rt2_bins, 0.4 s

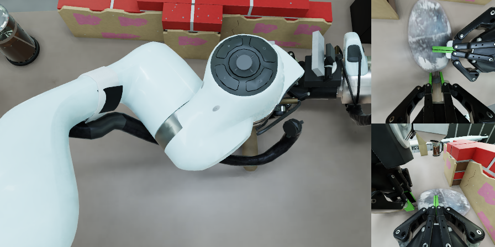R 554 -147 39, 19 91 -37, 98 -20 -1, 0. L 478 -131 34, 11 -20 -97, -10 -98 19, 23. Camera 300 5 650, 27 0 -96, -5 -100 -1

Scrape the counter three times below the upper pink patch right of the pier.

0 109 130 138 128 128 128 254 101 131 129 128 128 128 255
